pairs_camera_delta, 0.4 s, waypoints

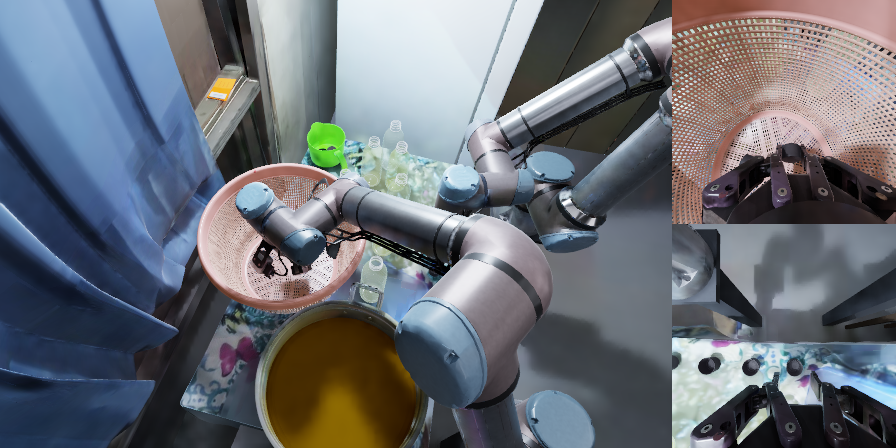R 264 91 1101, 3 58 81, -26 79 -56, 50. L -80 99 1075, 26 48 84, 19 83 -53, 31. Camera 1036, 0 -55 -84

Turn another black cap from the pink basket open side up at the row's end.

R: position x=-61 y=-130 z=-78 rotation rx=-23.3 ry=-0.5 rz=-14.4 | L: position x=+52 y=-88 z=-117 rotation rx=+11.6 ry=-11.9 rz=-32.2 grip=-31
